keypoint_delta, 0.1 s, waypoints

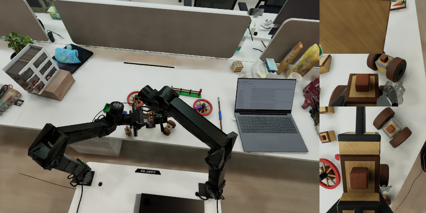R 13 689 378, 2 95 33, 16 32 -94, 31. L -37 775 395, 92 34 20, 10 28 -96, 31. Camera 888, 2 85 52, 100 -2 0

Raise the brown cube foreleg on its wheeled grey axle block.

R501499500507510470497490529 L503479492499480545502495485
